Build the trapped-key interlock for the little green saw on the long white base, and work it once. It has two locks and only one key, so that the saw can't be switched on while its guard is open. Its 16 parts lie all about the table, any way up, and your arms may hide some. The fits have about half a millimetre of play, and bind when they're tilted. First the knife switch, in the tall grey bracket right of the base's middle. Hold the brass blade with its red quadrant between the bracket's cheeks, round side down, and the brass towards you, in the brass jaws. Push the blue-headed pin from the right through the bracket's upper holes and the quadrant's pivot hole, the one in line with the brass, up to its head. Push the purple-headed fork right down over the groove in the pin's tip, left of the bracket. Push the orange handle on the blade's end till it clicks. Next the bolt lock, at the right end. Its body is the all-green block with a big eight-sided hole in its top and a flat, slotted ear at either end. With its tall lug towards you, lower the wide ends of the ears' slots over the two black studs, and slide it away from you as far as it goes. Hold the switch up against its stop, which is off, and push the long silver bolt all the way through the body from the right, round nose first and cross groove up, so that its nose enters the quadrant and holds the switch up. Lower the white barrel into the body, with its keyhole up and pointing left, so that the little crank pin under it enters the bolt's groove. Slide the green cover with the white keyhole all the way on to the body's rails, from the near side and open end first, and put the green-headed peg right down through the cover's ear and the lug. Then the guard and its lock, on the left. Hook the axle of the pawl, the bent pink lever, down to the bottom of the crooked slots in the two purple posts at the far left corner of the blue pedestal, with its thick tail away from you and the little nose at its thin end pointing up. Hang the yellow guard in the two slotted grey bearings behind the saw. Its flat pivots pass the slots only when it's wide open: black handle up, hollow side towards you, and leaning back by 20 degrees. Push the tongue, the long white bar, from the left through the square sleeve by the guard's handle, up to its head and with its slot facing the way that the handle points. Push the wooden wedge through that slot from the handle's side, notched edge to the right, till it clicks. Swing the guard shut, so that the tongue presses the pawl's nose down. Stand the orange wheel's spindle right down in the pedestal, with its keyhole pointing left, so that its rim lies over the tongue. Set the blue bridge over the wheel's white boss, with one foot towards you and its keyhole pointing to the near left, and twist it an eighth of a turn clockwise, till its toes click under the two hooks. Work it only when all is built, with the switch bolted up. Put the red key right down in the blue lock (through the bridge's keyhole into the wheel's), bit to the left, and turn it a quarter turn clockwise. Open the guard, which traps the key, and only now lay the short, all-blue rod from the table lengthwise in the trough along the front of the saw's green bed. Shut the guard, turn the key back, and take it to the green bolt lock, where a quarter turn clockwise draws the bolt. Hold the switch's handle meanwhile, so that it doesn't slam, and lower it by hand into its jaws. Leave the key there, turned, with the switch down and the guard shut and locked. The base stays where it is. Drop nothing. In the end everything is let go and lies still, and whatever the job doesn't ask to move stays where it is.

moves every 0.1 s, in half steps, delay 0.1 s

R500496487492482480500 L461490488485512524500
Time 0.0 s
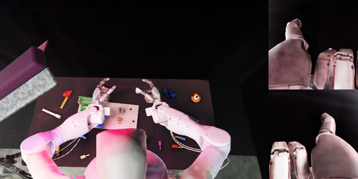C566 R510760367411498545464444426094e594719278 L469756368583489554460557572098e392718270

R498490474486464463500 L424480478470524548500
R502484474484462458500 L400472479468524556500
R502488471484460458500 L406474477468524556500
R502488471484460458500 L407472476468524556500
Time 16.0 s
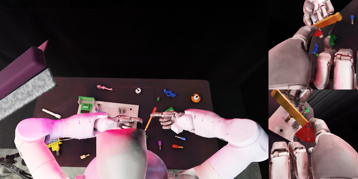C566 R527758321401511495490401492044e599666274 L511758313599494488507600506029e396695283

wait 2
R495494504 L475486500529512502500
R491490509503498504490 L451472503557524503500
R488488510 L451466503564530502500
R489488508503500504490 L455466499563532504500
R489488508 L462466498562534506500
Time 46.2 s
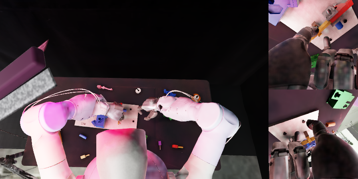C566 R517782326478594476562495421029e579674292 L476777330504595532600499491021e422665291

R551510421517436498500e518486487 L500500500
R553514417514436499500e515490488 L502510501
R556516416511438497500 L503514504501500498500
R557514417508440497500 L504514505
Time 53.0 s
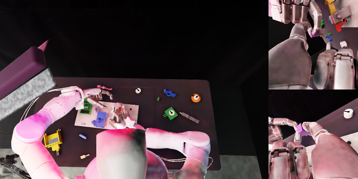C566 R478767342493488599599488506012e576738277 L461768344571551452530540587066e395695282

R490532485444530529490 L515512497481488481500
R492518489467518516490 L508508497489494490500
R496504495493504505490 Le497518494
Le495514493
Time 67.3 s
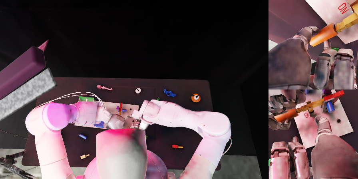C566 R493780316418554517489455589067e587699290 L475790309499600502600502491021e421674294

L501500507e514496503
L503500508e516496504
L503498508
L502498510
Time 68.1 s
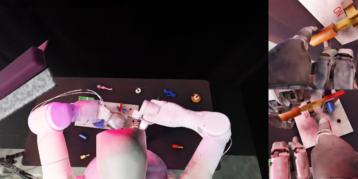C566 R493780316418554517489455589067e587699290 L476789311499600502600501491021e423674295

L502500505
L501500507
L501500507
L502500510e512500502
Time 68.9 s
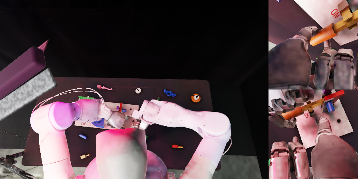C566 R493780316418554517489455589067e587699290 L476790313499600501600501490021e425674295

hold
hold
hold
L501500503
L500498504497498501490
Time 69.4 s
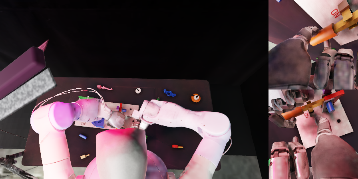C566 R493780316418554517489455589067e587699290 L476790313499600501599501490021e425674295

L501498507
L501498507
L502498510
L502498510
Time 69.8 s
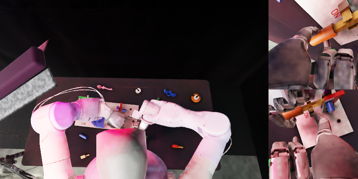C566 R493780316418554517489455589067e587699290 L476789313498600499599501490021e425675295

L502498513
L502498513
L503500511
L503500508
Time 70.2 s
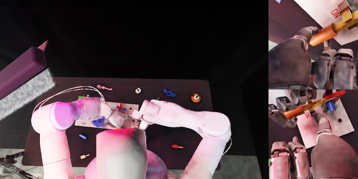C566 R493780316418554517489455589067e587699290 L476789314498600499599502490021e426675295

L501498507
L500500500500500500490
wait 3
L500498504
L499498506500498500490
L501498507
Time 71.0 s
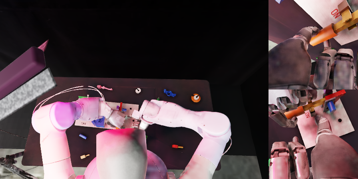C566 R493780316418554517489455589067e587699290 L476789314498600499599502489021e426675295

L502500510
L502500510
L501498507
L500500500500500500490
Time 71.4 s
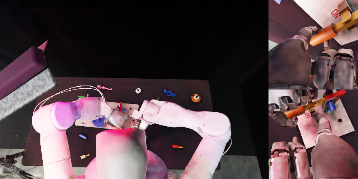C566 R493780316418554517489455589067e587699290 L476789314498600498599502489021e426676296

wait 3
L501500503
L502500505500498500490
L503500508
L502500510
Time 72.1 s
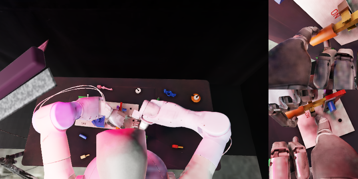C566 R493780316418554517489455589067e587699290 L476789314498600497599502489021e426676296

L500500500500500500490
hold
hold
hold
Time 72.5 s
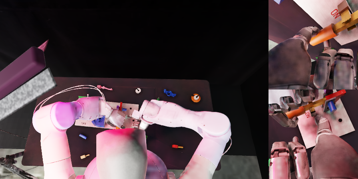C566 R493780316418554517489455589067e587699290 L476789314498600497599502489021e426676296

hold
L500500504
L501500507497498501490
L501500507
L500500509
L501500507
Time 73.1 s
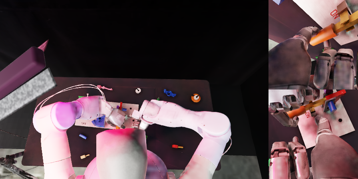C566 R493780316418554517489455589067e587699290 L476789315498600496599502489021e426677296

L500500504
hold
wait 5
L500500504500498500514
L500500504500498500507
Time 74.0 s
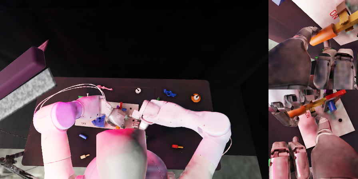C566 R493780316418554517489455589067e587699290 L476789315498600496599502489021e426677296

L501502503502498501507
L501500498
hold
hold
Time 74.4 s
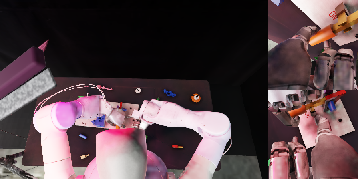C566 R493780316418554517489455589067e587699290 L477789316498600496600502490026e426677296

L499500502500500500513
L500500504500500500513
L500500504500500500507
L501498503
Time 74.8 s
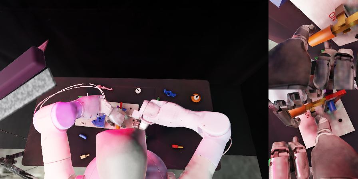C566 R493780316418554517489455589067e587699290 L476789316498600496600502491036e426677296

hold
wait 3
R525494504505502498500 L501484503
R551488506511504497500 L501468503
R562486510513506498500 L512450495501504498500
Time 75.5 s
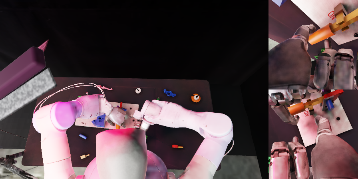C566 R497779317418554519489453588067e589697288 L476787317498600496600502490037e426675295

R561484512513506498500e534454475 L524438485504508497500
R560484511511506497500e528448476 L545440467508516497512
R560484511512506495500 L562446451512522495512
R561486509512506495500 L572468441514526494516
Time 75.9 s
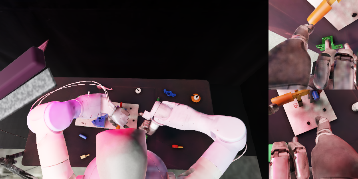C566 R510776319421555527491446584067e597690282 L484775311500600500598500481045e428665293

R561484509511506497500 L576486438514528496511e548476496
R561484509511504497500e526464464 L576514438512526495513
R561484509513504498500e522460466 L572536441512526495508
R558484510513506498500 L567554442511524497500
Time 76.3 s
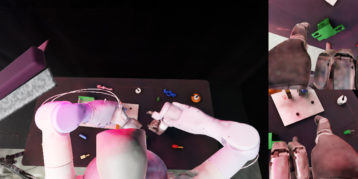C566 R523773321423554534492439579067e604685274 L500774299505599510593499462062e437662293

R559484508511506497500 L562564447511522497500e525574525
R534492504505504498500 L535540469506512497500e497556519
R509498500e499488497 L508510493
Re495488504
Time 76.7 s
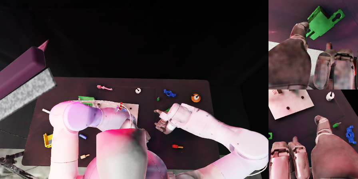C566 R532770322425553540494435575067e609683267 L510783290509598515587500452064e442672296

hold
hold
hold
hold
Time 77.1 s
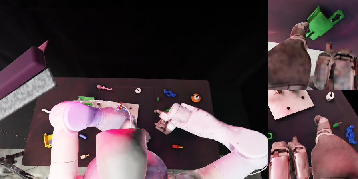C566 R532770322425553540494435575067e608681267 L510783290509598515588500452064e442672296

hold
L497520501
L496540500497500501500
L496544498e485554510
L496542498e479556509
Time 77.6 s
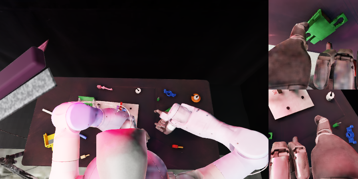C566 R532770322425553540494435575067e608681267 L509789290509599514587499452064e443676297

L497540501
L502538501
L501520498500502500493
L500502496500502500493e487514500
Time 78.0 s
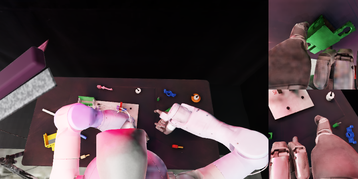C566 R532770322425553540494435575067e608681267 L509797291508599514587500452063e441685298

L500498496500500500491e482512500
L499500497498500499495
L499500497500500500460
L501500498500500500460
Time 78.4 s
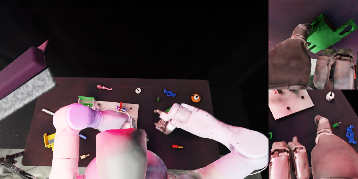C566 R532770322425553540494435575067e608681267 L509797290509599514587499451051e439687298

L500500500500500500460
L500500500500500500460
L500500500500500500460
hold
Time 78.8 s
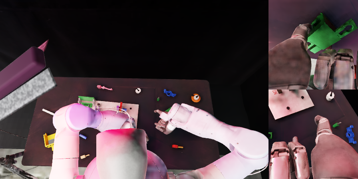C566 R532770322425553540494435575067e608681267 L509797290509599514587499451050e438686298

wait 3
L500474504497496496490
L498448508494492494490
L495442531483472482490
Re486472513 L492448550472454472490
Re483466516 L487450559469448468490
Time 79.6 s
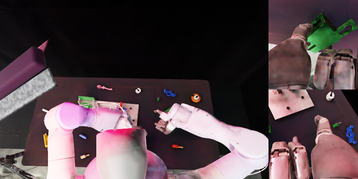C566 R532770322425553540494435575067e608681268 L508787294516598506593487465050e430683297

L486450556469450468490
L486450556469450468490
L488450557469448468490
R485488510530492511500e502486492 L488450557469448468490
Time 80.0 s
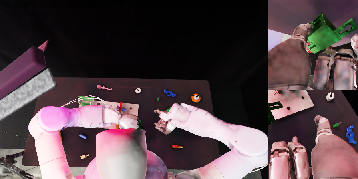C566 R532770322425553540494435575067e607678268 L505776306539592494592461508050e414687293

R469474520558486524500e518506475 L489450555470450466490
R466470521565486527500 L487450554470450466490
R465470520564486529500 L486448556469448468490e444538464
R464470517564484529496 L488448557469448468490e448540461
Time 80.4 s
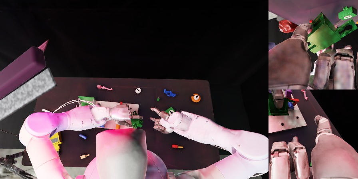C566 R526765326415521547501409542067e609681265 L503766318563578494569448550050e402692287

R466472518564484529500 L486452556469450468490
R466474518562484528500 L487450554469450468490
R464474517563484526500 L487448554469448468490
R461472518565484527500 L487450554470448466490
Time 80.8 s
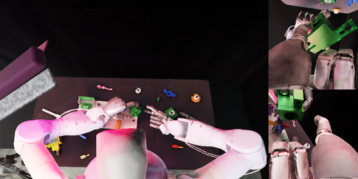C566 R518758330409481537519402496066e607689270 L500755330580560506531452582050e394699281

R461472518564484529500 L487450554470450466490e483534477
R477486508534490518500e477540526 L493470530483472482490e489526483
R493500501505496503500e497516501 L496494507496494495490
hold
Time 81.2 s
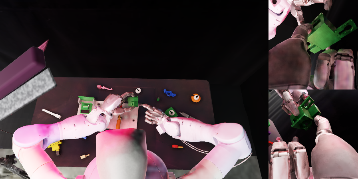C566 R512754333411457518535413466066e601697278 L498748338586548519499464593050e391703278

hold
hold
hold
hold
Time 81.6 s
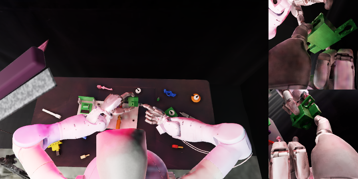C566 R512754333411458518534412466066e602697278 L498748338586548519499464593050e391703277

hold
hold
R483492502
R467486507499502502500
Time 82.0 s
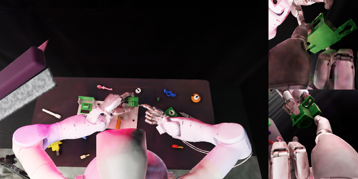C566 R512753333411458518534412466066e601697278 L498747338586548519499464593050e391703277

R464486508
R468488506e498514499
R470488505e502516496
R475490505
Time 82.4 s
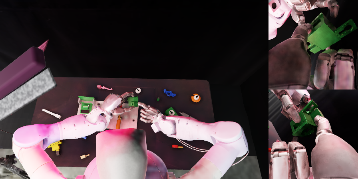C566 R505750335412457519535413466066e599698280 L498747338586548519499464593050e391703277

R486494506498500499490
R497498505498500499490
R501500503500500500491e507512490
R501500503500500500495e508514489
